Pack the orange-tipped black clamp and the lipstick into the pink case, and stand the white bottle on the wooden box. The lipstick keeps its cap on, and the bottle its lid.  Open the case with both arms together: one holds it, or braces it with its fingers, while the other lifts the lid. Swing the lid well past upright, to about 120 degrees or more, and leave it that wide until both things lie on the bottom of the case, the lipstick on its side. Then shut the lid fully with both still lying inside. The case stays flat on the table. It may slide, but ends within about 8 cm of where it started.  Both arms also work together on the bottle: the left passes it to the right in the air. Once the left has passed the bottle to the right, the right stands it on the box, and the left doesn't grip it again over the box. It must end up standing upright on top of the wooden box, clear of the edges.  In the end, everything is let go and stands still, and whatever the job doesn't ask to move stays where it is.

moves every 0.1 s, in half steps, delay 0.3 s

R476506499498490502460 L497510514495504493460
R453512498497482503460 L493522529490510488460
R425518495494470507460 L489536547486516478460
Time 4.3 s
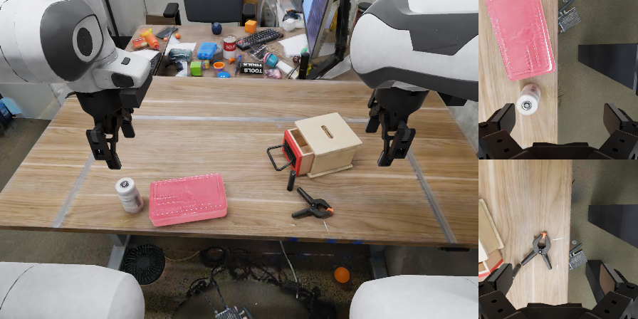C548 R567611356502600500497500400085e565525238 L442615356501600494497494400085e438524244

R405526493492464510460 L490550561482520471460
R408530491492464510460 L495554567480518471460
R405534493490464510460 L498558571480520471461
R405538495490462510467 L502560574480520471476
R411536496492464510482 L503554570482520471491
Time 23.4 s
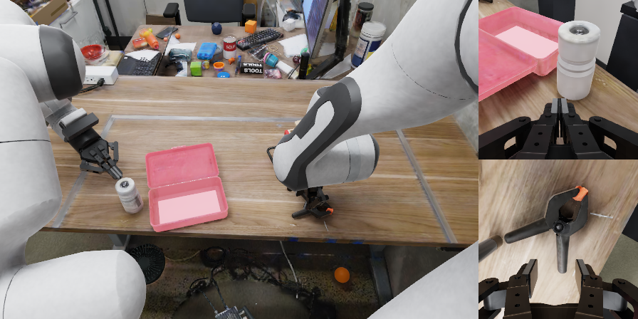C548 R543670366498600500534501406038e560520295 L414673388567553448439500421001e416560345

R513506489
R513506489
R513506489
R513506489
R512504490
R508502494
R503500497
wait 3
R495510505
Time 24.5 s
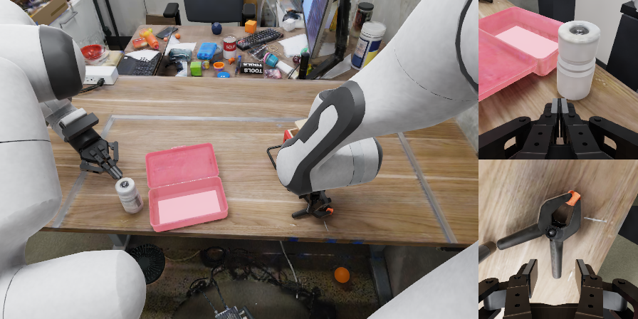C548 R544671365499600500533500405038e560520295 L414673388567553448439500421001e416560345

R492524510502498498500
R492534508
R490544506
R491548504
R489548504498498502500
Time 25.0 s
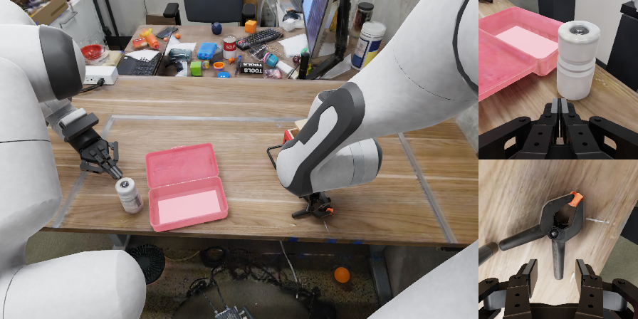C548 R544672366500600502533502406038e559521297 L414673388567553448439500421001e416560345

R488542506
R488538510
R489532512
R493528513
R493522513
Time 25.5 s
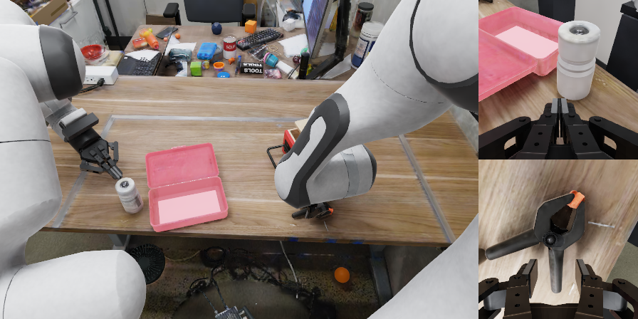C548 R544680365501600502533501406038e557523304 L414673388567553448439500421001e416560345

R493520513
R493514513
R493512511
R493508511499498504464
R493506511499498504464
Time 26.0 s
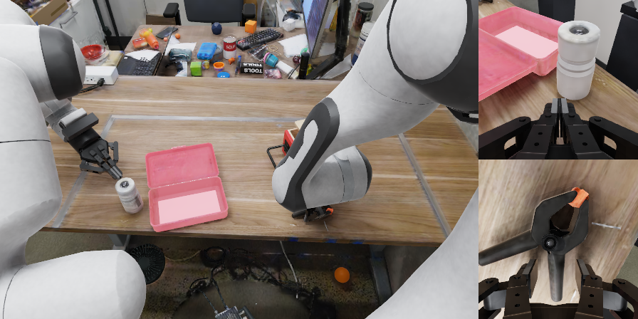C548 R544683365501600501533501406038e555525308 L414673388567553448439500421001e416560345

R492506510499498504465
R492506510499498504481
R492506508500498502486
R494506509500498502486
R494506509500498502486
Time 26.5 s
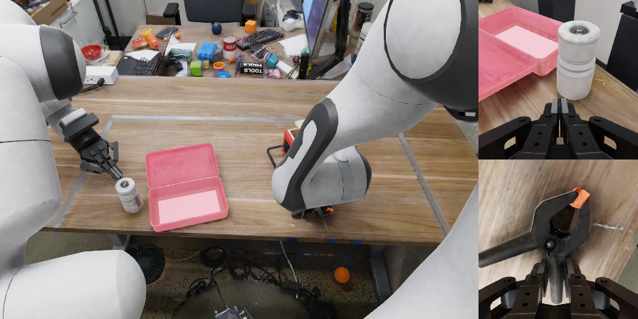C548 R544683366501600501533501406016e555526308 L414673388567553448439500421002e416560345

R494506509
R494506509
R494506509
R494506509
R494488501498500502490
R495470493496500501490
R496442489
R496416489
R484378490498496500490
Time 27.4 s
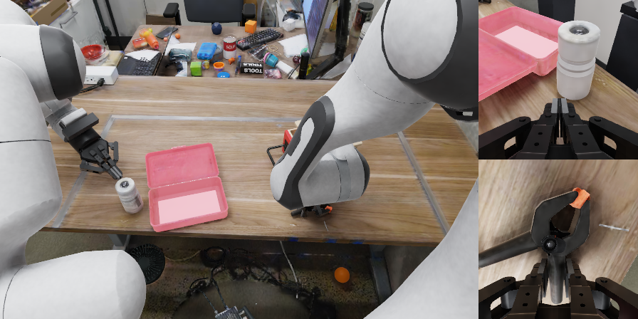C548 R544683367500600502534502406016e555525307 L414673388567553448439500421002e416560345

R472350488500490500490
R442346483500486498490
R419354478500484498490
R410384473501486496490
R412416474501488496490
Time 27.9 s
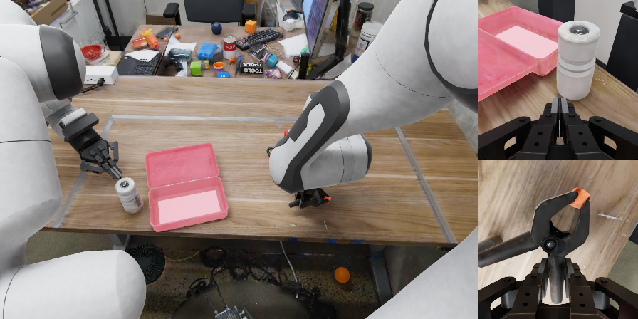C548 R539668368499600499539500408016e558521296 L414673388567553448439500421002e416560345

R421438478501490494490
R426456481499490494490
R426460483499490494490
R423462487499492494490
R419468488499492494490
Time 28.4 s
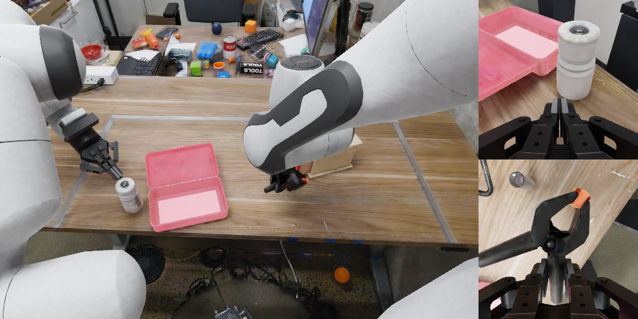C548 R520653366498600501548502413016e561518283 L414673388567553448439500421002e416560345

R416474489497492493490
R414482489497492493490
R414490491497494493490
R413494493497494495490
R415496495497494493490
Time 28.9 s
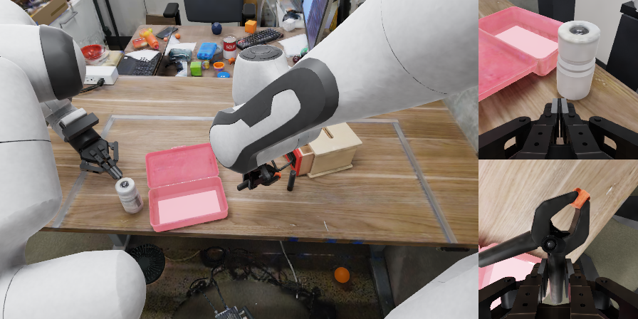C548 R503648364498600501556502417016e558518284 L414673388567553448439500421002e416560345

R415500495497492493490
R415502497497492493490
R415504497499492494490
R416510500500494492490
R420516500500492492490
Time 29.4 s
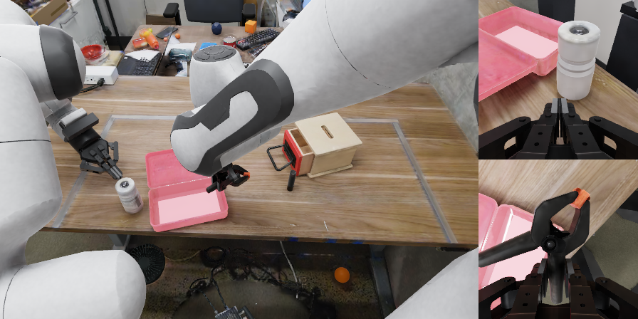C548 R484649363497600500563502422016e551520290 L414673388567553448439500421002e416560345

R421518503502492490490
R427528504502492490490
R431536507504492491490
R439538509504492491490
R456528513504494493490
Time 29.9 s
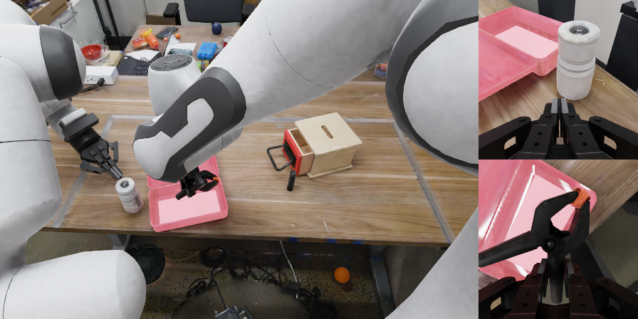C548 R466653361496600498569501427016e542524298 L414673388567553448439500421002e416560345

R470528514506496493490
R484526517508496494490
R490524516507498495490
R493520513507498495490
R495514513509498496490
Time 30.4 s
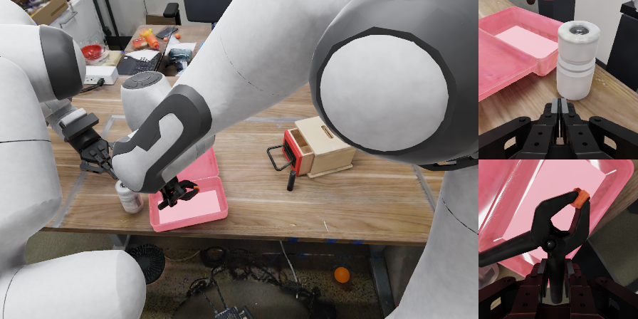C548 R457662360498600496573499432016e534530305 L414673388567553448439500421002e416560345

R495508513509498496490
R497504512509498496490
R497502512509498496490
R499502514509500496490
R499502514507500495490
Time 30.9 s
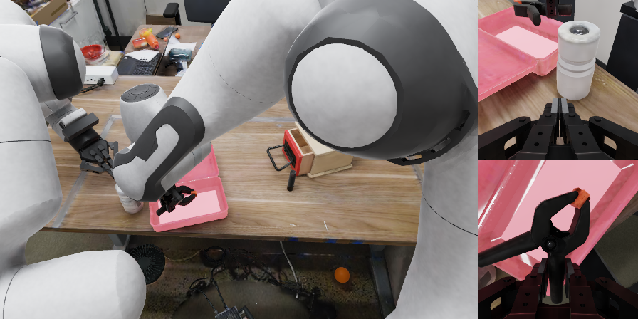C548 R455668360498600496574499433016e531533309 L414673388567553448439500421002e416560345

R501496515508500494490
R503492515508500494490
R503488513509500496490
R505484513509502496490
R507484514509502496490
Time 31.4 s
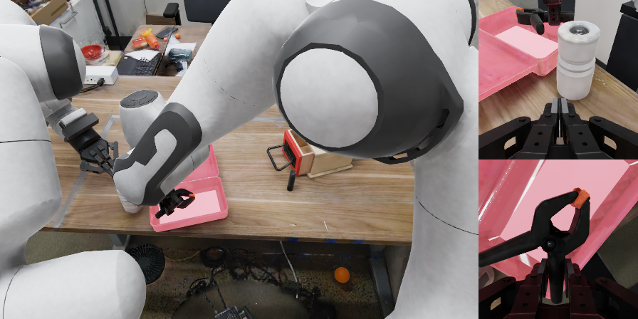C548 R453671360498600496575499434016e530535310 L414673388567553448439500421002e416560345

R508484512510502494490
R508484512510502494490
R508484512507502495490
R510484512507502495490
R509484514507502495490
R509484514507502495490
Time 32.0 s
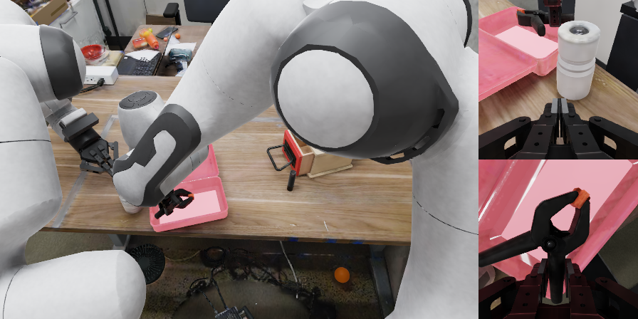C548 R453671360498600496576499434016e529535310 L414673388567553448439500421002e416560345

R509484514507502495490
R509484514507502495490
R509484514507502495490
R510484512507502495490
R510486508505502495490
R511488505
R510490500
R510490500
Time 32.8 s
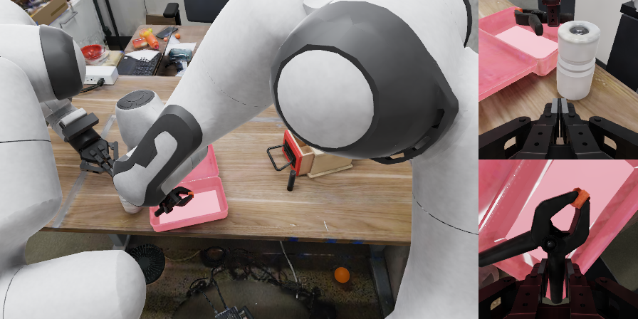C548 R453670361499600499575500434016e529535310 L414673388567553448439500421002e416560345

R511490498
R510498502
R509508506503504495490
R506518508505504497490
R501530506
R497536505
R495540505
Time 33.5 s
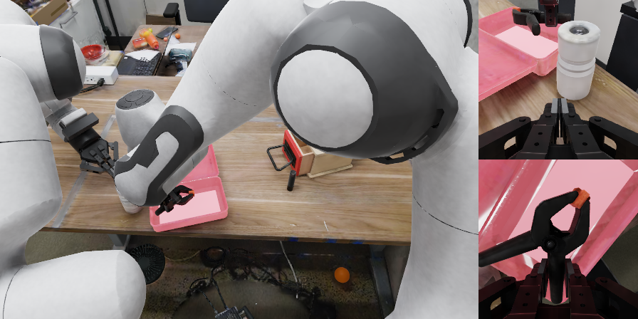C548 R454671362500600500574500433016e529535311 L414673388567553448439500421002e416560345

R495540505
R494538507
R494534507
R494532507
R495528505
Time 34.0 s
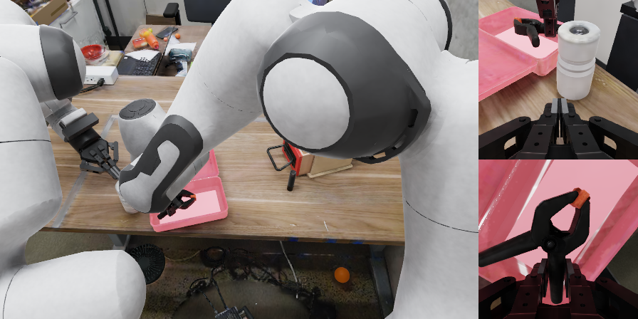C548 R454677362500600500574500433016e527538313 L414673388567553448439500421002e416560345

R495526505
R495520505
R497516505
R497510505504500501514
R497504505504500501509
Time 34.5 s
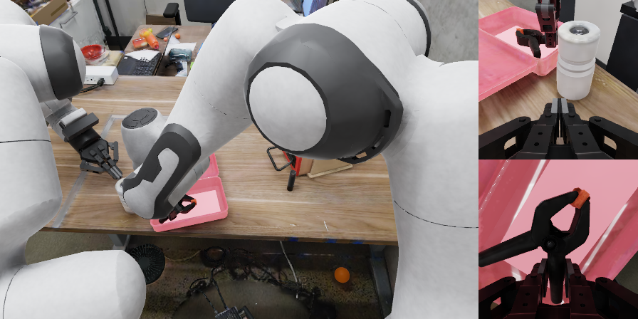C548 R453682362500600500574500433016e525541315 L414673388567553448439500421002e416560345

R499504506504500501509
R499504504
R499504504
R500504502
R500504502
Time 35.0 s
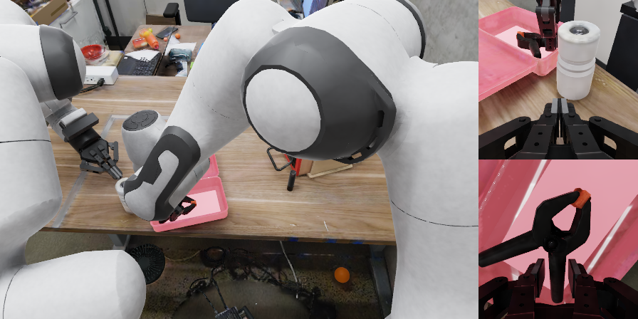C548 R453682363500600501574501433025e524541315 L414673388567553448439500421002e416560345

R500504502
R502504502
R502504502
R502504502
R505492497500500500500
R508478492498500500500
R508462492
R508444492
R510418490
R511400486
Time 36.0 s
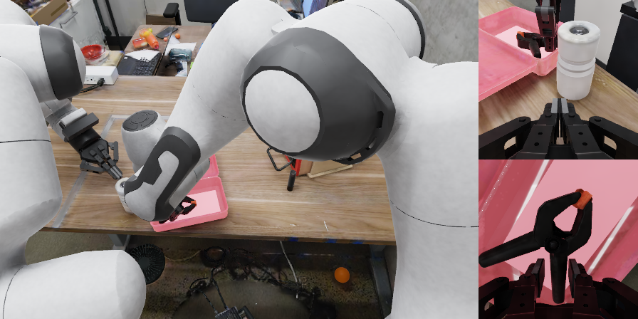C548 R452682363499600501574501433025e525540314 L414673388567553448439500421002e416560345

R538386484507490497527
R564380480519482496527
R596404474526476496526
R617428471528476492513
R619450473528480494500
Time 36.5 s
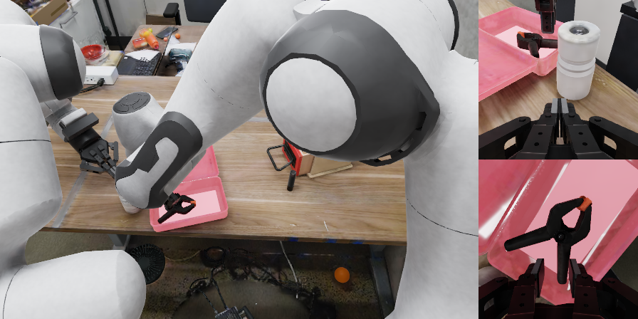C548 R452667365499600507576505435039e530534308 L414673388567553448439500421002e416560345

R619468473528480496500
R616476475528480496500
R610480476526482496500
R610482476524482495500
R610484478526482494500
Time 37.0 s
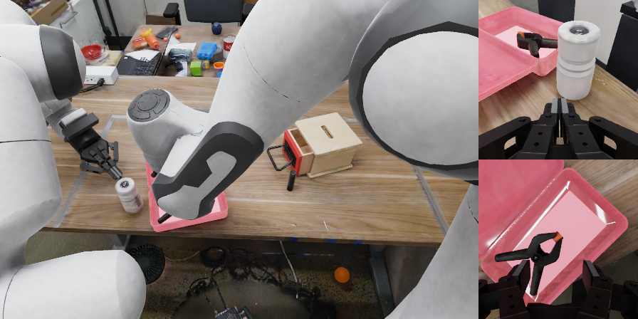C548 R470658364501597526585512450052e541524297 L414673388567553448439500421002e416560345

R605484481526484496500
R607488481526484494500
R610490486524484493500
R605490487524486493500
R607492489524486493500
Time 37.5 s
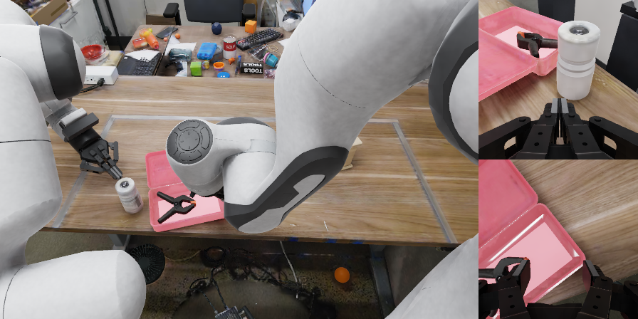C548 R488657363502590543592516464052e550520291 L414673388567553448439500421002e416560345

R608494492525486491500
R604496493525486491500
R607498497527488488500
R608498502530488486500
R604498503530490486500
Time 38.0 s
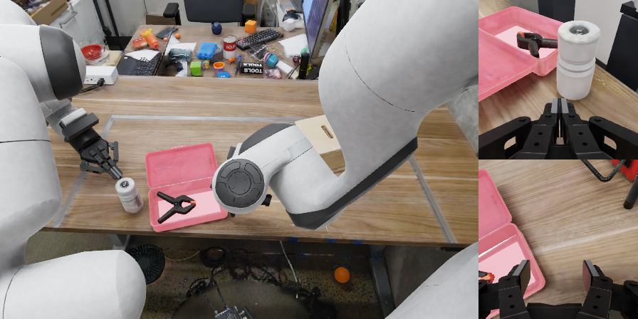C548 R505659363501582558596515477052e556519287 L414673388567553448439500421002e416560345

R603502509530490486500
R600506512530490486500
R593506513527490488500
R572504506521494490500
R557510511517496489500
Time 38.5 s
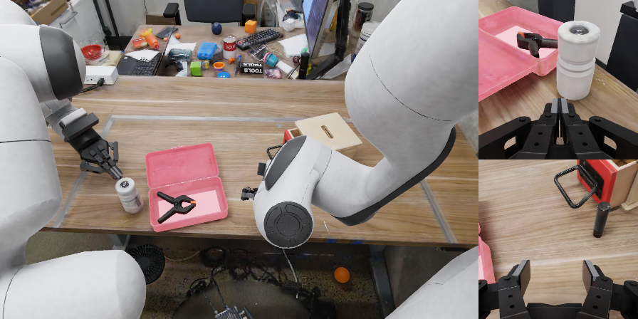C548 R522661366501570572599510489052e558518286 L414673388567553448439500421002e416560345

R546514516514498491500
R541518519514498491500
R539524519512498492500
R536526514508500492500
R534524512506500493500
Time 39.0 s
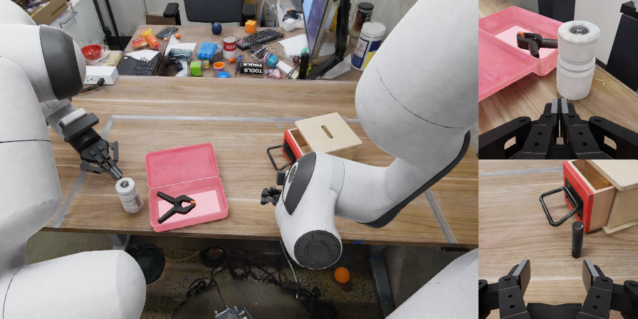C548 R530662369500561580600506495052e558519288 L414673388567553448439500421002e416560345

R530520511506500493500
R528516512508500494500
R528516514508500494500
R526514512505500495500
R523514507
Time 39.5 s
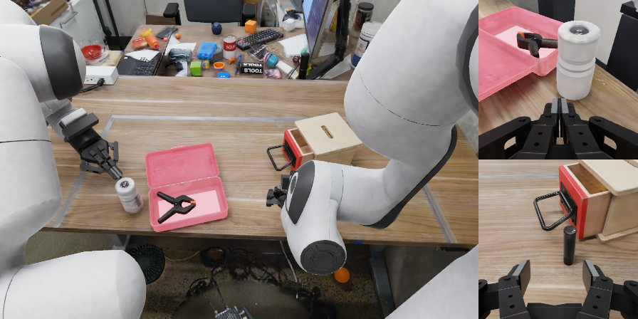C548 R534664372501557582600502498052e555520292 L414673388567553448439500421002e416560345

R521510507
R517506506
R515504505
R515504505
R516504504
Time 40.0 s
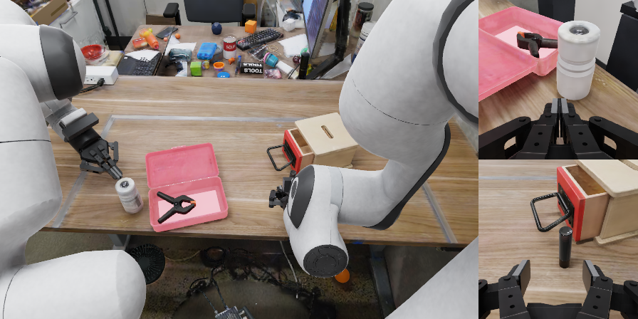C548 R535666373501555583600501499052e554521295 L414673388567553448439500421002e416560345

R516504504
R516504504
R516506504
R516504504
R516506504
R512504503
R512504503
R512504503
R512504503
R512504503
R510504502
R510504502
R510504500
R508504500
R506504499
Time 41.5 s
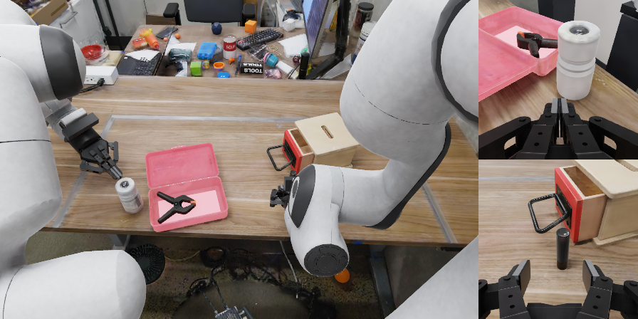C548 R536666373501555584600501498052e554521295 L414673388567553448439500421002e416560345

R506504499
R506504499
R506502499
R506502501
R506502499
R504502499
R504502499
R504502499
R504502499
R504502501
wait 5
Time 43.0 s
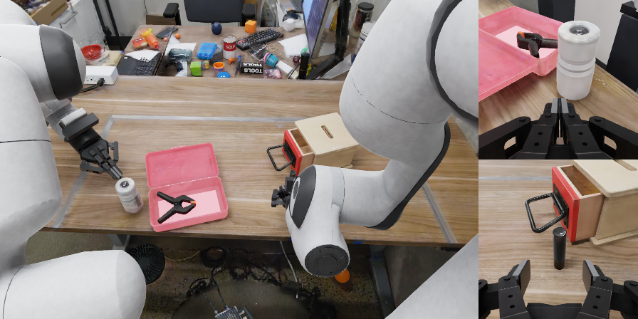C548 R537666373502555584600500498052e554521297 L414673388567553448439500421002e416560345

R501508513
R503518525504500501500
R504526538
R504534544
R502538546
R502538546
R500534545
R501530543
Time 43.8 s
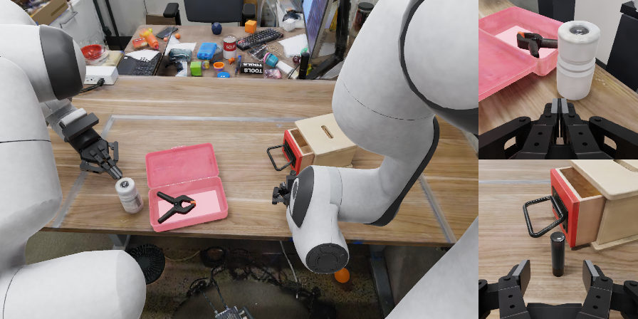C548 R537669378501553585600501498052e551523302 L414673388567553448439500421002e416560345

R500524537
R501520533
R500516529
R501512525
R500510520
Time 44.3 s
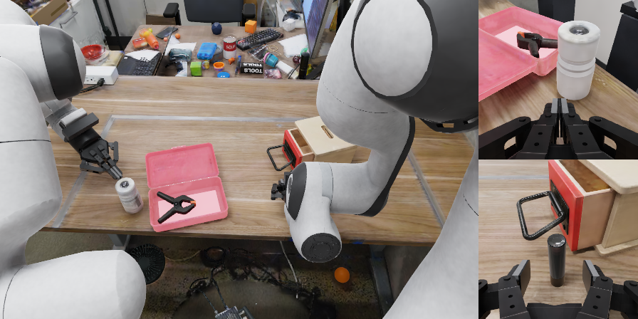C548 R538675385502553585600501498052e548528310 L414673388567553448439500421002e416560345

R498506518
R499504514
R497500512
R498498508500500500460
R498498508500500500460
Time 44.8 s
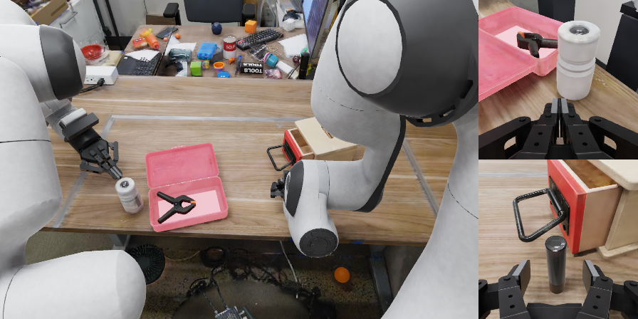C548 R538677388502554584600501498052e547530313 L414673388567553448439500421002e416560345

R499496506500500500460
R499496506500500500469
R499498506500500500486
R499498506500500500487
R499498506500500500487
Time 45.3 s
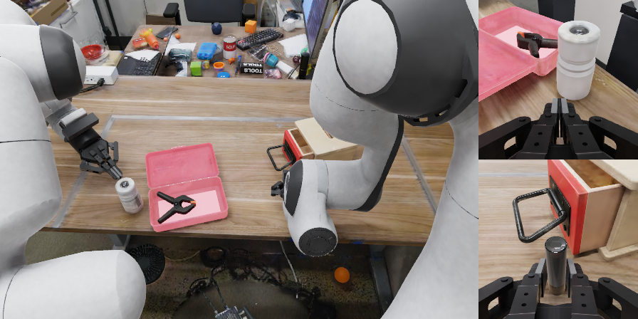C548 R538677388502554584600501498017e546530314 L414673388567553448439500421002e416560345

R499498506500500500487
R499498506
R499498504
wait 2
R499482496
R500464492496500499490
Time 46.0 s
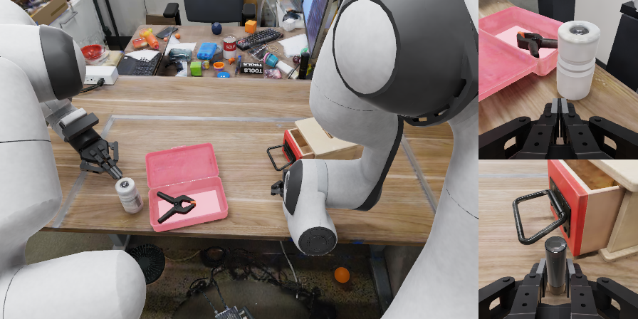C548 R538677389502553585600501497017e547530313 L414673388567553448439500421002e416560345

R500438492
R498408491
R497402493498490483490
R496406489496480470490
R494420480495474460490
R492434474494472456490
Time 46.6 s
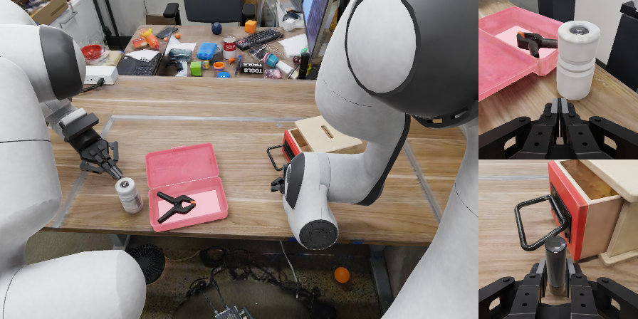C548 R537671390501555583600500499017e549527309 L414673388567553448439500421002e416560345

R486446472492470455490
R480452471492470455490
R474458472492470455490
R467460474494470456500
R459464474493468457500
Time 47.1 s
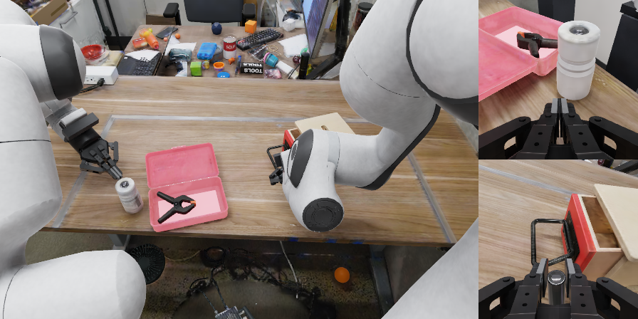C548 R534662390499558582595474520008e555522300 L414673388567553448439500421002e416560345

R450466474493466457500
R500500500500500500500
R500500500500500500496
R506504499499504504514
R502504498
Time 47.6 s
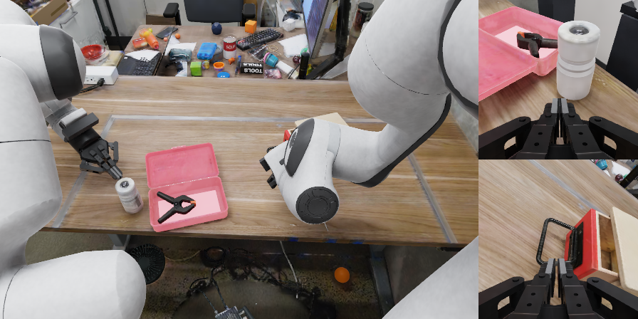C548 R531658388499560580580453536004e556521296 L414673388567553448439500421002e416560345

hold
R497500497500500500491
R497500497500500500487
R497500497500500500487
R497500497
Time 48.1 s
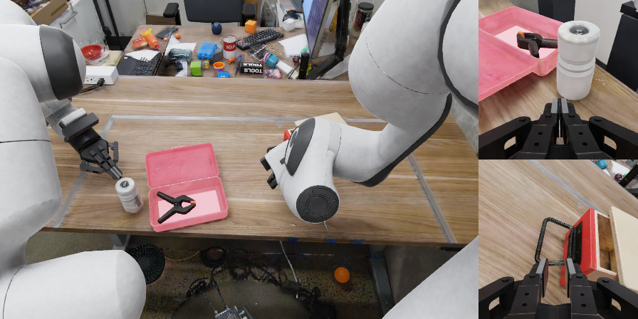C548 R532658388500561580582454535018e556521296 L414673388567553448439500421002e416560345

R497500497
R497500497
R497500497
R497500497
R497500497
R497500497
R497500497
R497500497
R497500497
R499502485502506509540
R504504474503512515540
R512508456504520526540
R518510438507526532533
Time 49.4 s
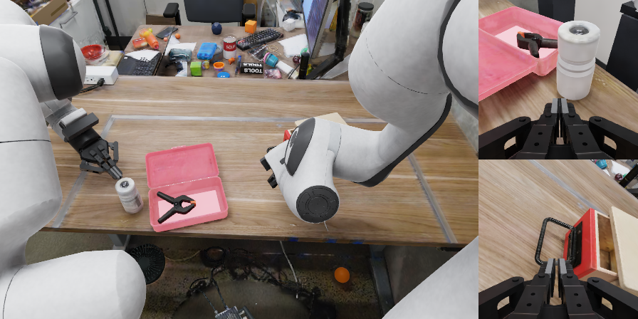C548 R532659388500561580582455535005e556521296 L414673388567553448439500421002e416560345

R522508429508530539520
R523502427510530539507
R517492444508522530500
R515486452508518526500
R514484458509518525500
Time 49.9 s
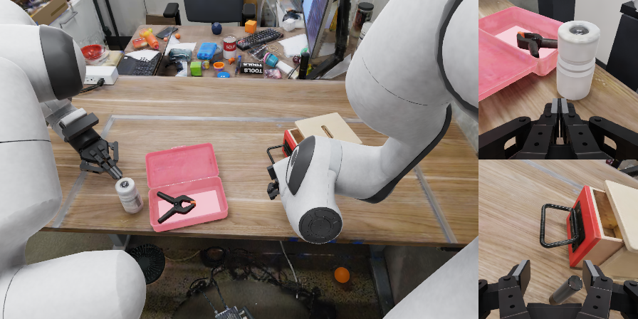C548 R534664379501559580594472520052e556520295 L414673388567553448439500421002e416560345

R513486462509518525500
R510488463508514520500
R510492472508514520500
R509494477508512518500
R508496483506512518500
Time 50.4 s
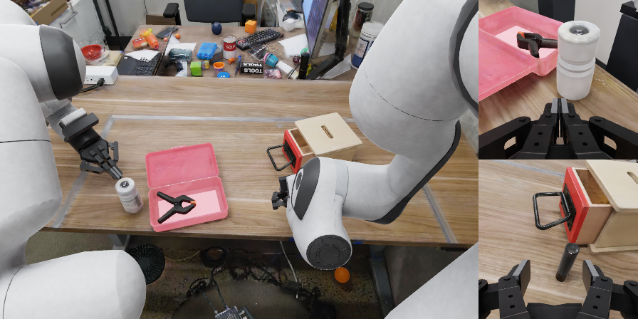C548 R537665372502557582599485508052e556520293 L414673388567553448439500421002e416560345

R508500483506512518500
R507504485504512517500
R507506487505510513500
R505506489504506509500
R502504492503502505500
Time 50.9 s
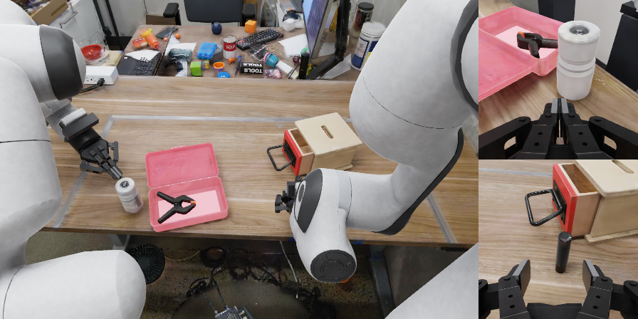C548 R539666370502555583600496500052e556520293 L414673388567553448439500421002e416560345

R499504494
R499504496
R499502496
R499504496
R499504494
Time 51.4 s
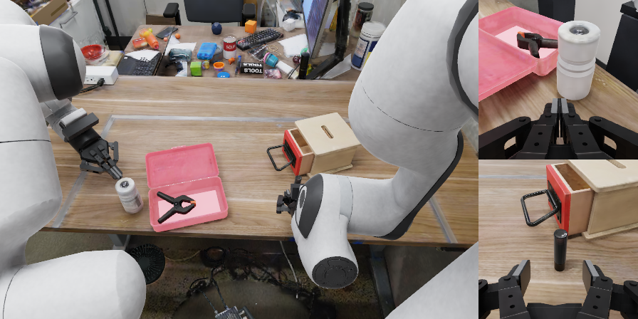C548 R539666369503554584600499497052e555520293 L414673388567553448439500421002e416560345

R499504494
R499504494
R499502496
R499502496
R499502496
R499502496
R501512506
R504524517500500502500
R506530530
R504534544500498502500
R507536553
R512536558
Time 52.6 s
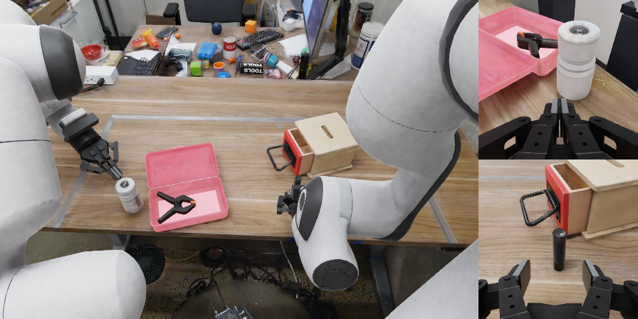C548 R540667369502553585600500497052e554521296 L414673388567553448439500421002e416560345

R516536557
R516534555
R516528549
R515524544
R514520538
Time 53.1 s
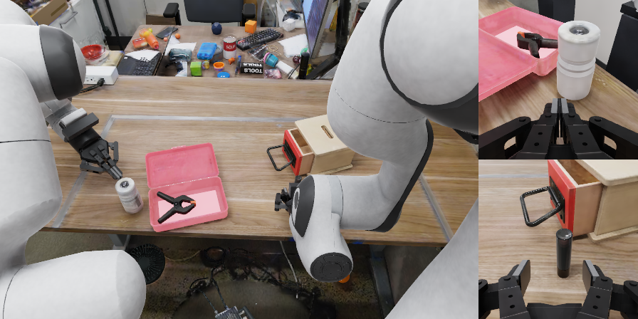C548 R539673376501553585600501499052e550525304 L414673388567553448439500421002e416560345

R514516536
R515512532
R516508530
R515506526
R516504522
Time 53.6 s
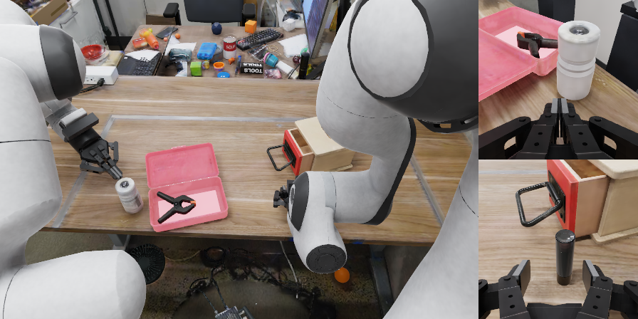C548 R539676380501553585600501498052e547528310 L414673388567553448439500421002e416560345

R514502520500502500460
R514500518500502500460
R514500518500502498460
R514500518500500498469
R514500518500500498486
